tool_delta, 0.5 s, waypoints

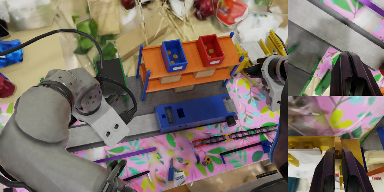R 328 671 419, -17 87 46, -93 1 -36, 7. L -38 653 260, 11 99 2, -72 9 -69, 0. Camera 715, 9 89 45, 100 -10 0

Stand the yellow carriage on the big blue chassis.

R495488449500498502493 L500500500500500500500
